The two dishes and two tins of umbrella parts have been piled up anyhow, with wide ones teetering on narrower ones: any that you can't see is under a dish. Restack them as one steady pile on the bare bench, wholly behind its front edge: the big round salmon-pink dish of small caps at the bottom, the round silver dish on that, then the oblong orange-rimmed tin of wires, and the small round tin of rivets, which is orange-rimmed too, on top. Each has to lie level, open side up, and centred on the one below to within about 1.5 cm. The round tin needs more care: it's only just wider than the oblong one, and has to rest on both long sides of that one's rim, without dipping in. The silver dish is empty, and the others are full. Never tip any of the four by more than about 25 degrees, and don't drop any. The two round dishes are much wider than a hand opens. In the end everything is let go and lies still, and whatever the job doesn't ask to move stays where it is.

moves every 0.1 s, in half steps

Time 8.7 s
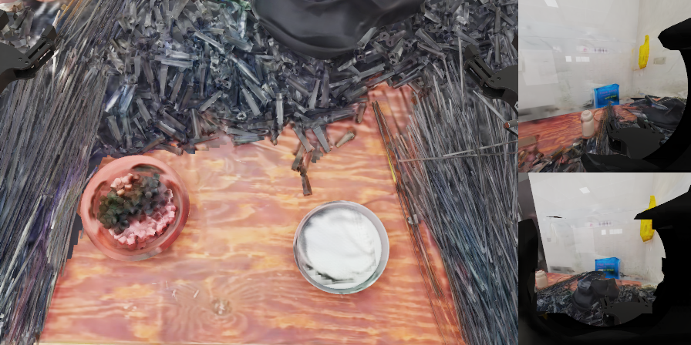C575 R576667339474530592596502527062e570654219 L421663344530527592595501469062e427654226

L500508484491496498460
L502516467482492494460
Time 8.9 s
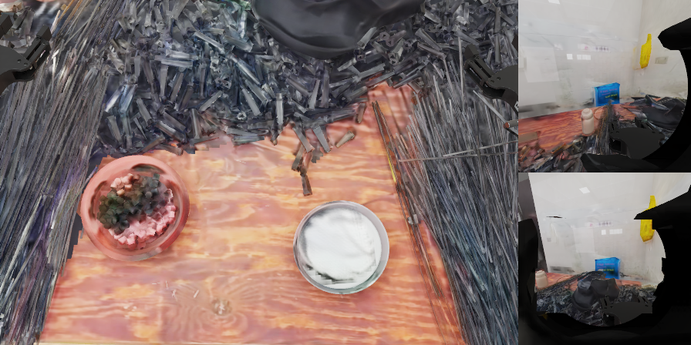C575 R576667339474530592596502527062e570654219 L421663342528530591596498471040e427655225

L505530441470488493472
L504540423458484489491e487504464
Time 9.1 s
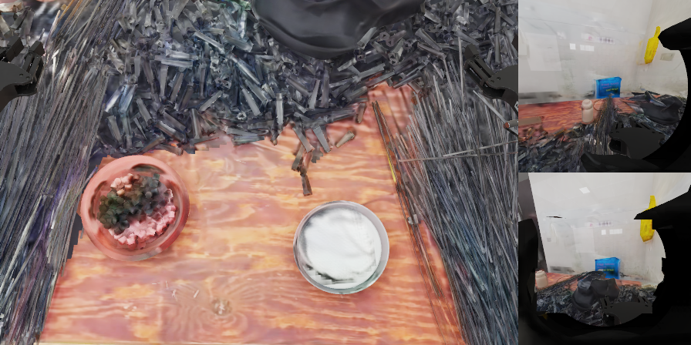C575 R576667339474530592596502527062e570654219 L422665337526537589597493475023e428655223

L503544417456484490500e474500467
L492544416457482494500
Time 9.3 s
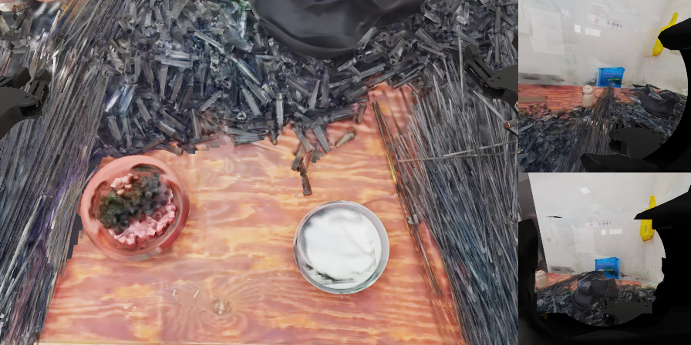C575 R576667339474530592596502527062e570654219 L423671326522553582597483485022e425655220

L497542417457482492500
L503542419456484490500e464490502
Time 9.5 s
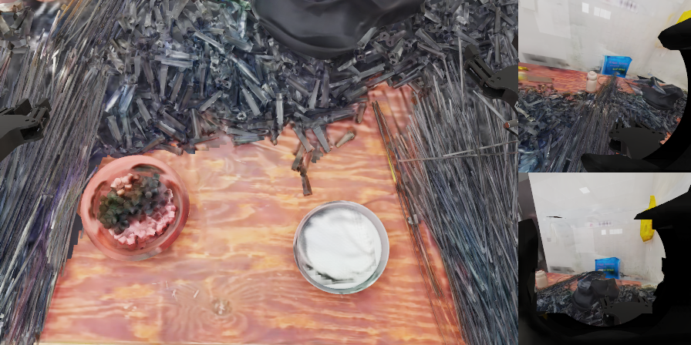C575 R576667339474530592596502527062e570654219 L423674319520562576597478493022e425655220

L504540421456484490500e456486506
L495540419457484492500
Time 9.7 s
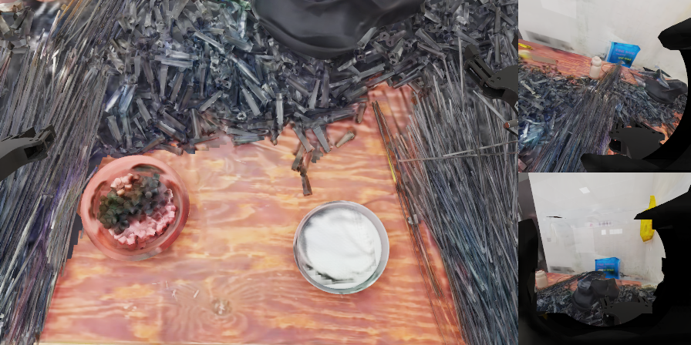C575 R576667339474530592596502527062e570654219 L424679311519573566596473503022e420654220

L500542422457484492500
L507542424456484490500
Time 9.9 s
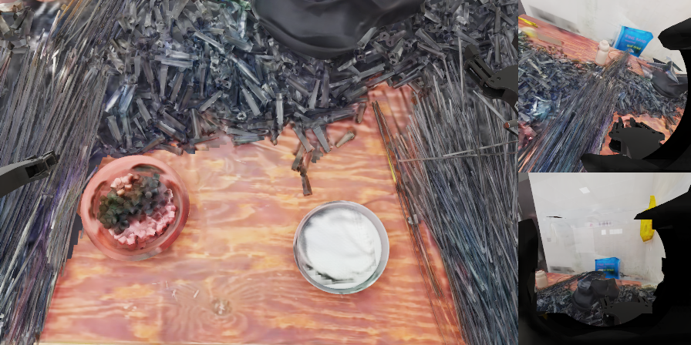C575 R576667339474530592596502527062e570654219 L424684301518584552594470517022e418652223

L509544424456484490500e470484513
L507546424458484489500e466484506
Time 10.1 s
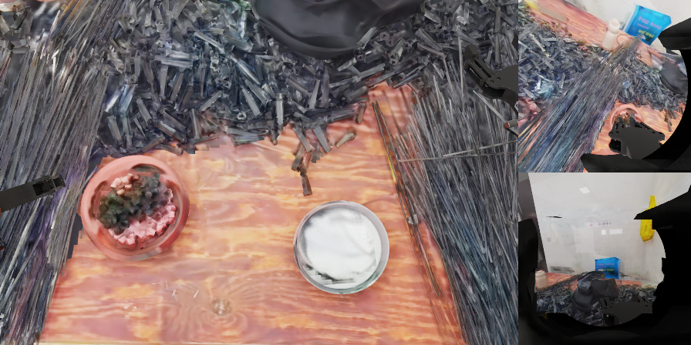C575 R576667339474530592596502527062e570654219 L425688295519589542592469525022e416651224

L502550430458484489500
L507556433456484490500
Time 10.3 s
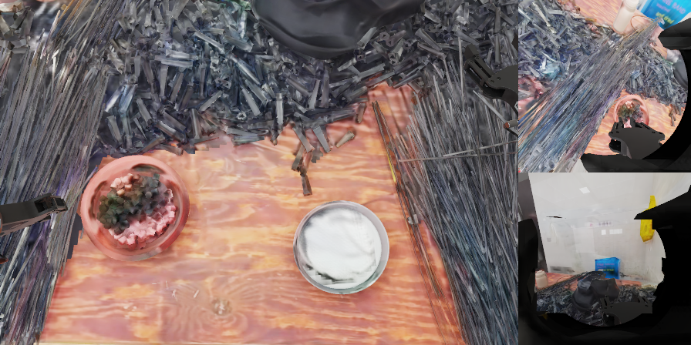C575 R576667339474530592596502527062e570654219 L426695285520594526588471538022e414650225

L513550458465488492500
L511544477473490492500e481488507
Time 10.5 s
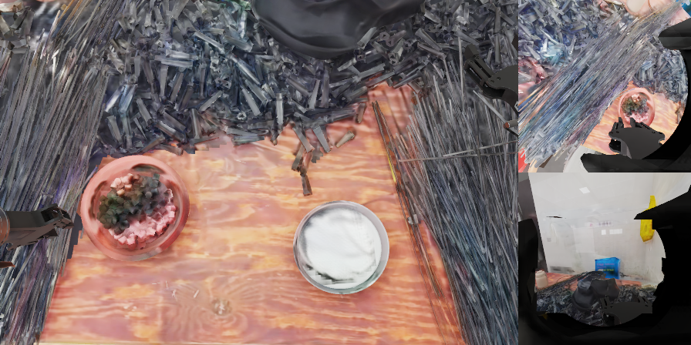C575 R576667339474530592596502527062e570654219 L427700281523596515585473546022e414650227

L508524492486496495500e479490499
L494504499
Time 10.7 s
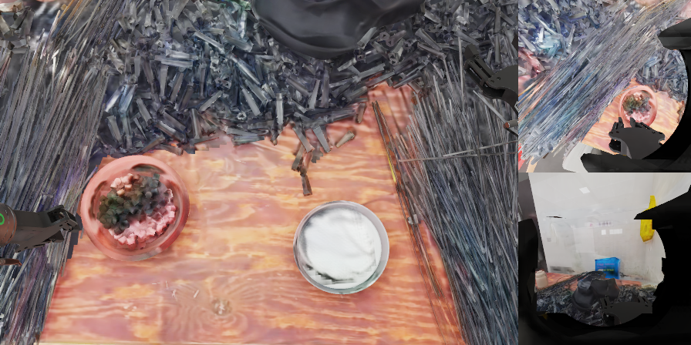C575 R576667339474530592596502527062e570654219 L428702281524596512584473547022e412649227

hold
hold
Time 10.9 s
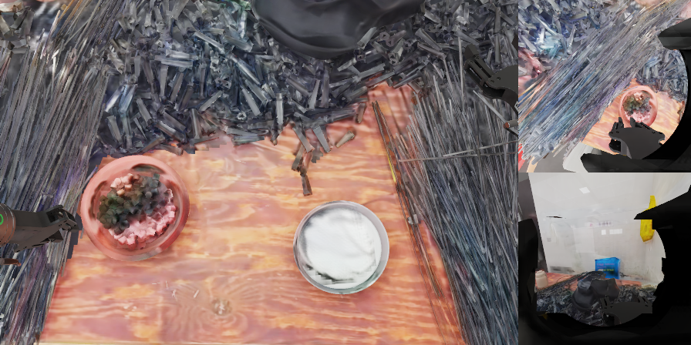C575 R576667339474530592596502527062e570654219 L427702281524596512584474547022e412649227

hold
L507514496500490500500
L514530490502482500500
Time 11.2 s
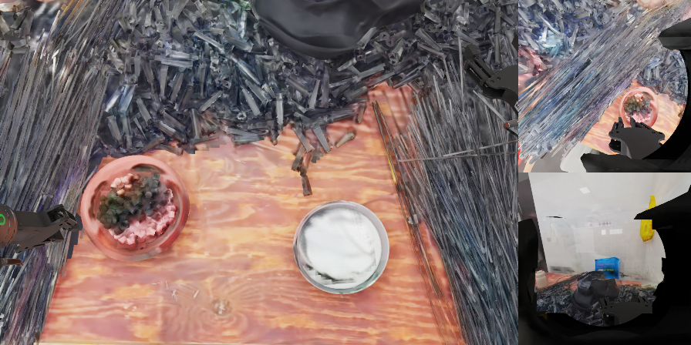C575 R576667339474530592596502527062e570654219 L427703281523597513583474550022e412649226

L523546486500478500500
L524548488500476500500e518518457
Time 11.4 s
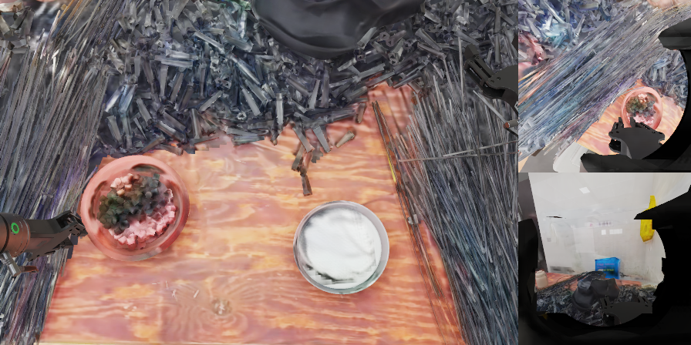C575 R576667339474530592596502527062e570654219 L430708279521597515577474558022e416652221

L519532493500484500500e502506467
L507526496500486500500
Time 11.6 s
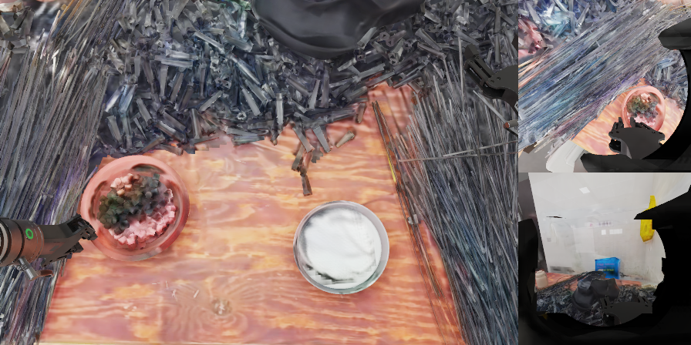C575 R576667339474530592596502527062e570654219 L431712279520597517574474562022e417653218

L505526503500486500500
L510526500500486500500
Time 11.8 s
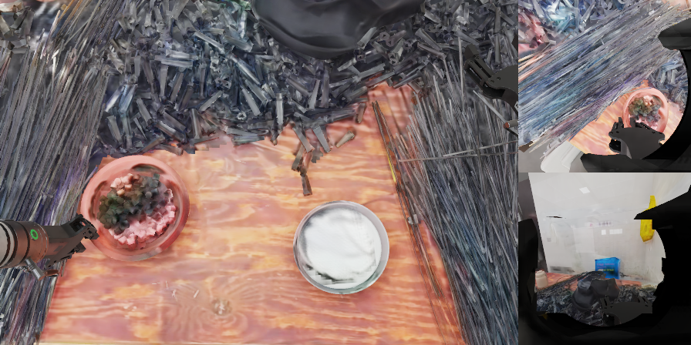C575 R576667339474530592596502527062e570654219 L432714279519597518571474566022e418654217

L508516500500492500500e493500487
L506514499e481494490
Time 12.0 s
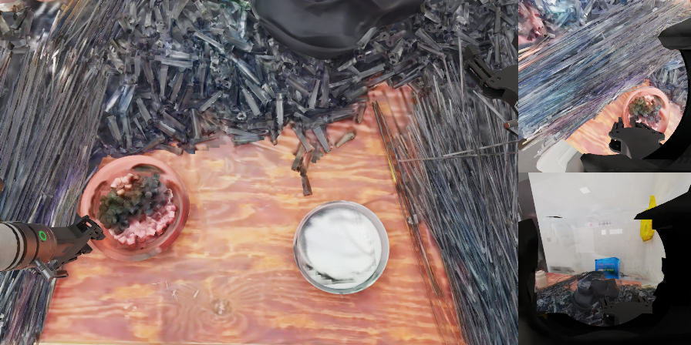C575 R576667339474530592596502527062e570654219 L433716279519597518569474567022e418654216

L497514503
L498514500
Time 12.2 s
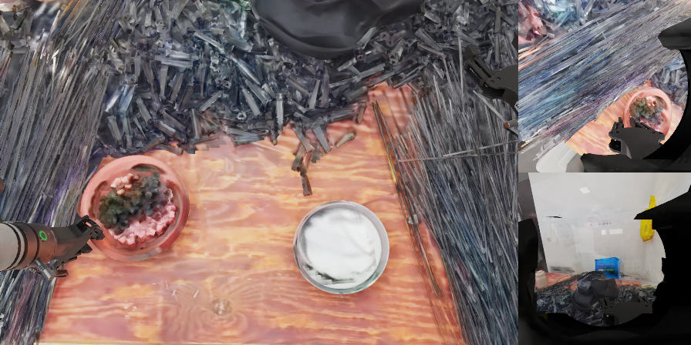C575 R576667339474530592596502527062e570654219 L433717280519597518569474567022e417653215

L502512501
L504514501
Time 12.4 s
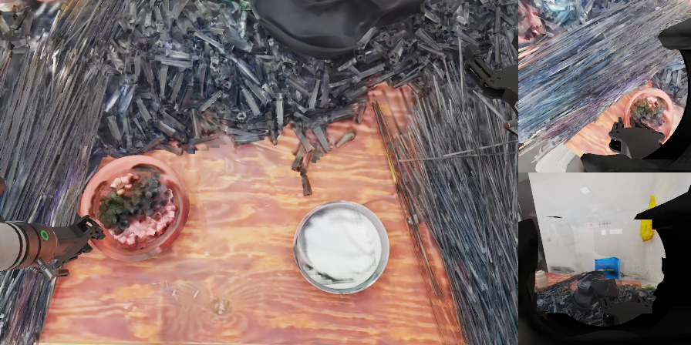C575 R576667339474530592596502527062e570654219 L433718280518597518569474567022e417653215

L504514501e483494496
L502508500e481492496
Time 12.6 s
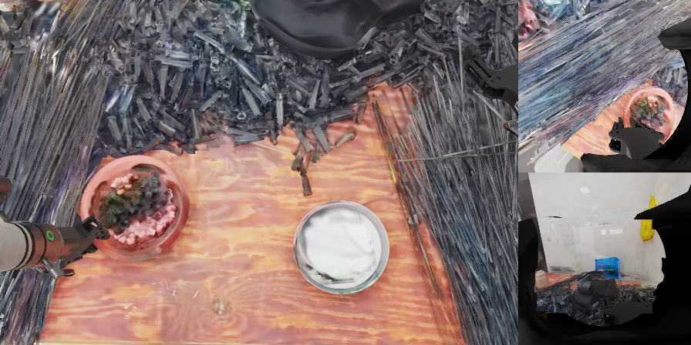C575 R576667339474530592596502527062e570654219 L434720280519597518569474567022e416653215

L494502499
hold
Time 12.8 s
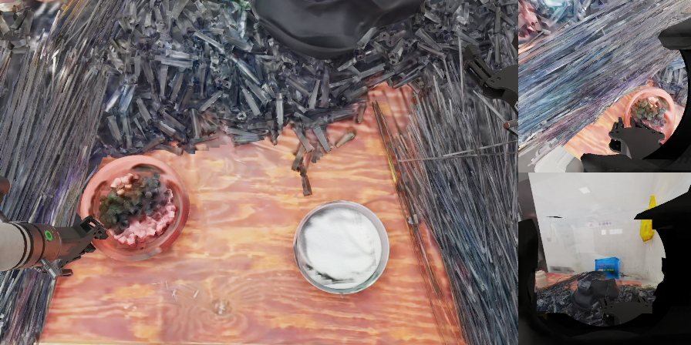C575 R576667339474530592596502527062e570654219 L433720280519597518570474567022e415653215

hold
hold
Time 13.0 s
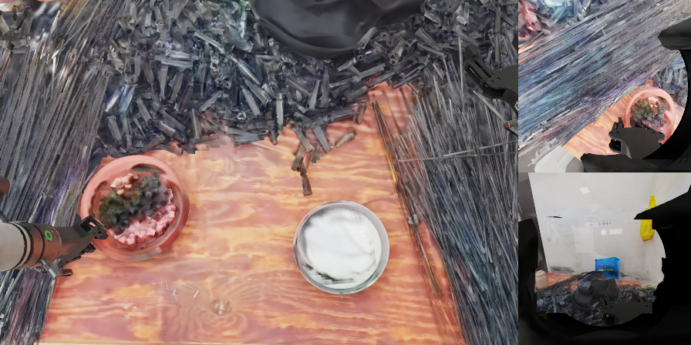C575 R576667339474530592596502527062e570654219 L433720280519597518570474567022e415653215

L500500498500498500477
L500500500500498500477
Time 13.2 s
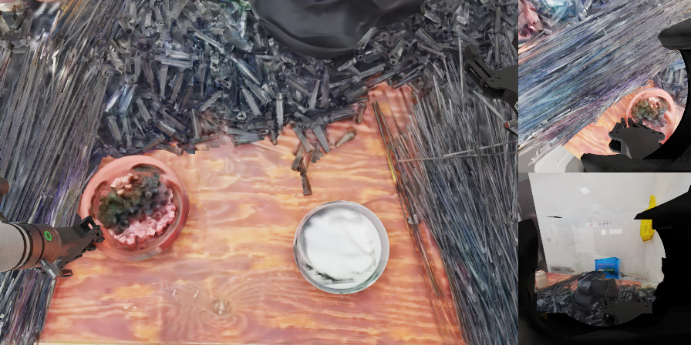C575 R576667339474530592596502527062e570654219 L433720280518597518569474568010e415653215

L500500500500500500489
L500500500500500500492
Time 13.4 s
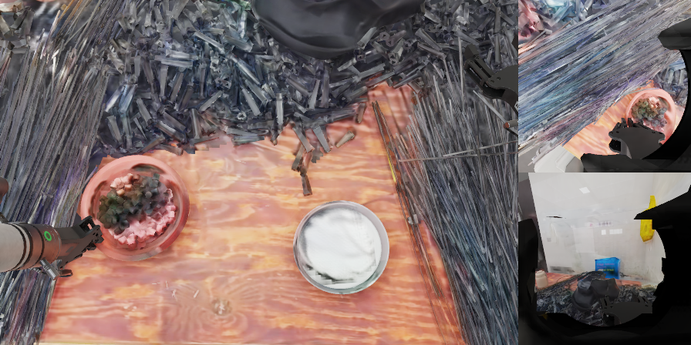C575 R576667339474530592596502527062e570654219 L433720280518597518569474568009e415653215

L500500500500500500492
L500500500500500500492
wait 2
L504490499
L508480498
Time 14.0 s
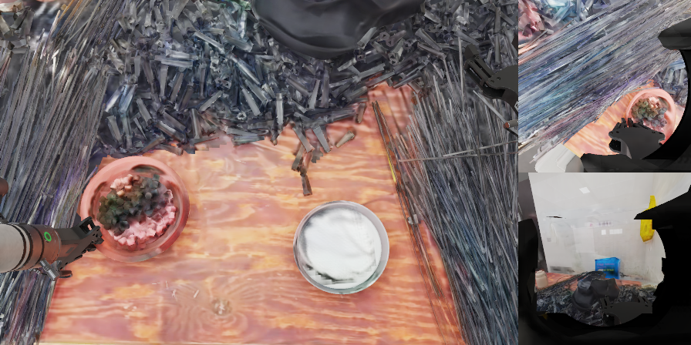C575 R576667339474530592596502527062e570654219 L433719279518597518569474568009e415653215

L528476487500510500492
L548476476500520500492
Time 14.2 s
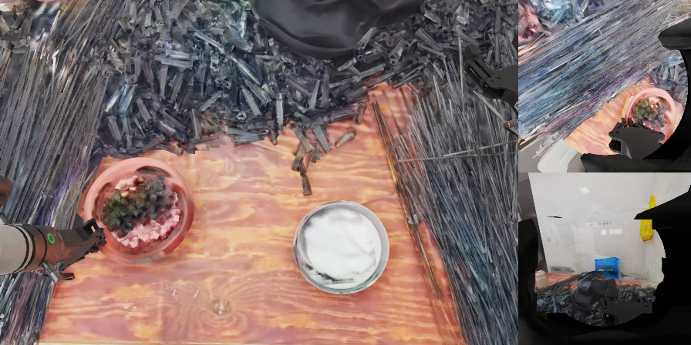C575 R576667339474530592596502527062e570654219 L437716278519597517572475564009e415653215

L574486464500530498492e499500496
L586492457500538498492e499500496
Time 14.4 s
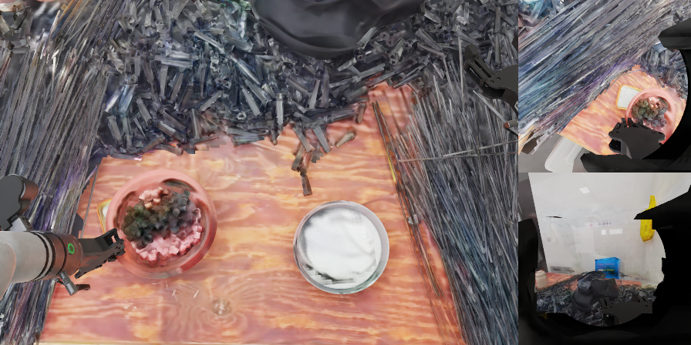C575 R576667339474530592596502527062e570654219 L445715273521597514580474555008e416653215

L583498453500540500492
L582502456502538500492
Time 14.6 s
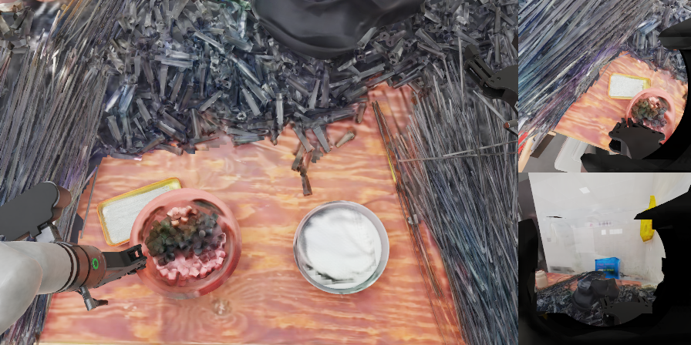C575 R576667339474530592596502527062e570654219 L451715270522597512585475546008e416653215

L574508464501532498492
L561514469500526500492e497498507
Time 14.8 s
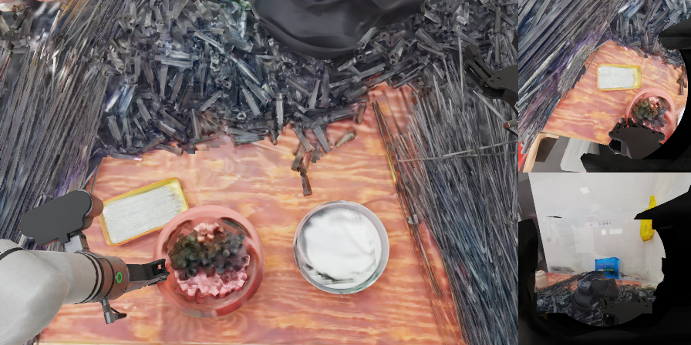C575 R576667339474530592596502527062e570654219 L460716265524597509590474534008e418654214

L537522481500520500492e486494510
L517524494502516500492
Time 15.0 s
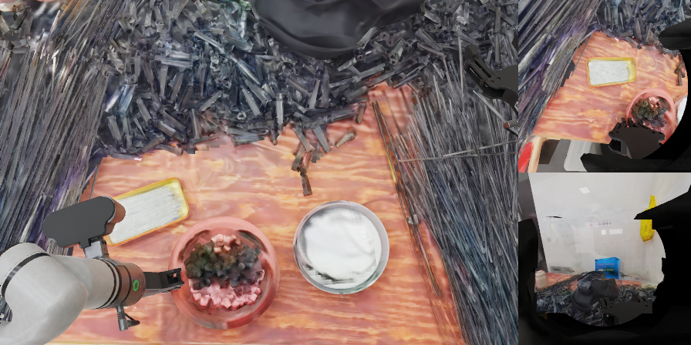C575 R576667339474530592596502527062e570654219 L465719263525597507593474526008e417653216

L502516500500506500492
hold
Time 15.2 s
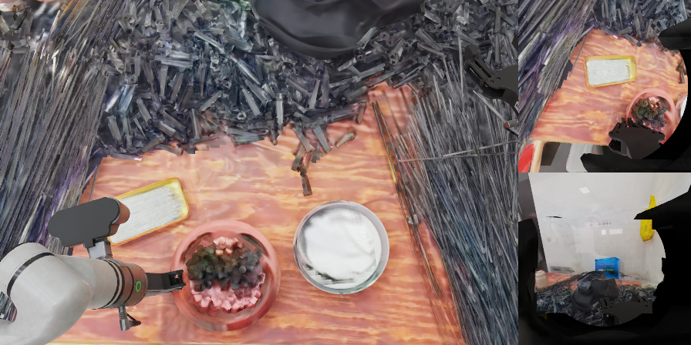C575 R576667339474530592596502527062e570654219 L465720263525597506593474524008e417653216

hold
hold
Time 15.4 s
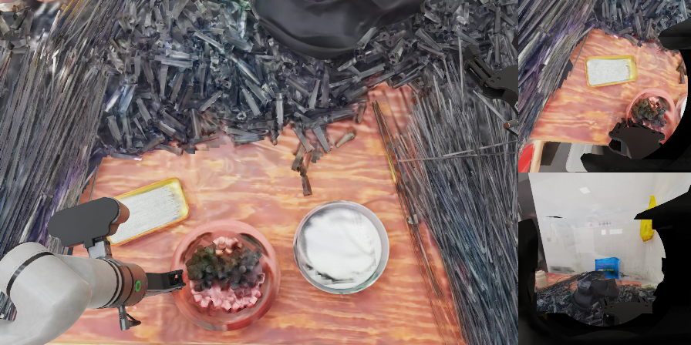C575 R576667339474530592596502527062e570654219 L465720263525597506593474524008e417653216

hold
L500506500
L500512500
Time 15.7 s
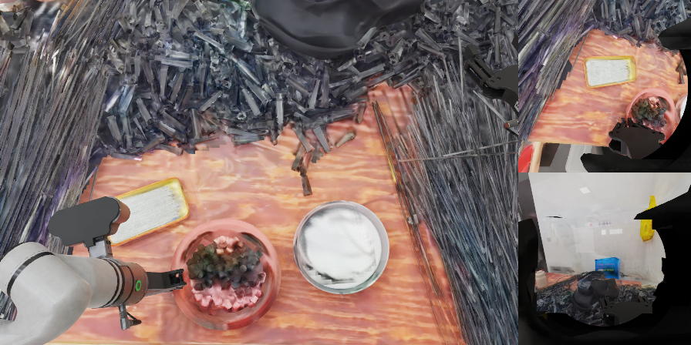C575 R576667339474530592596502527062e570654219 L465720263526596506593474524008e417653215

L498516499
L500516500e482492502
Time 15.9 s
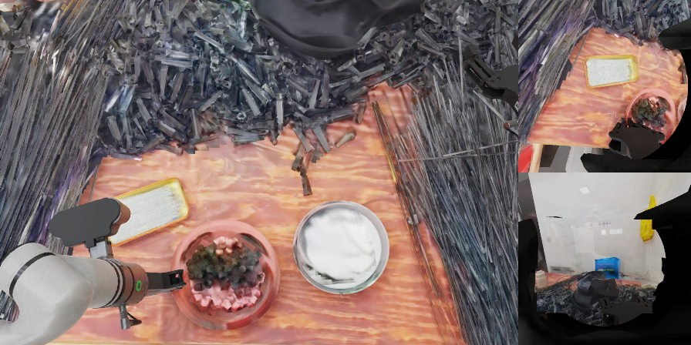C575 R576667339474530592596502527062e570654219 L465723263526596506593474524008e416653215

L500512500e481490505
L497510503
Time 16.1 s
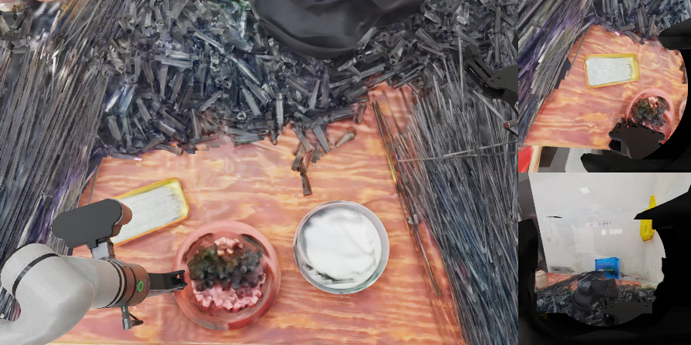C575 R576667339474530592596502527062e570654219 L465724263526596506593474524008e415652216

L498512500
L500508500
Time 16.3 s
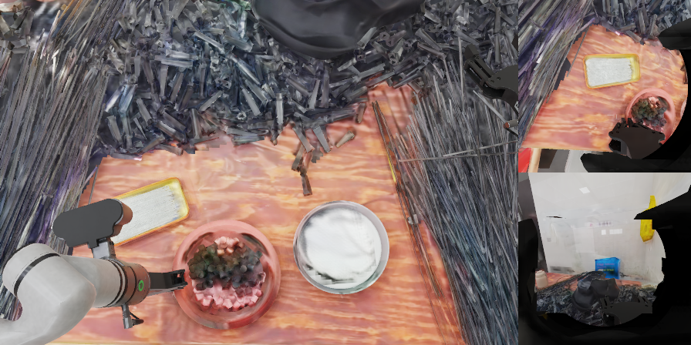C575 R576667339474530592596502527062e570654219 L465725263526596506593473524008e415652216

L500504498
hold
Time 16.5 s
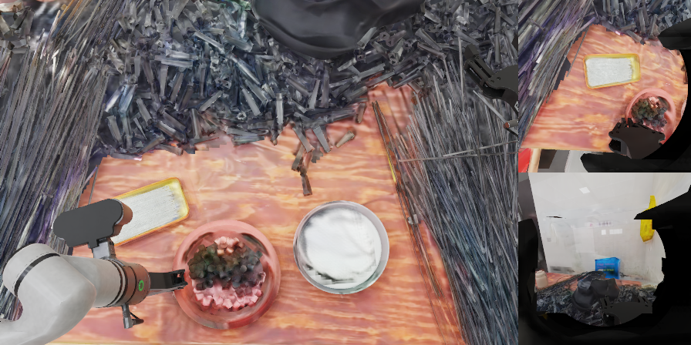C575 R576667339474530592596502527062e570654219 L465725263526596506593474524008e415652216

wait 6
L497496497500500500514
L497494497500500500513
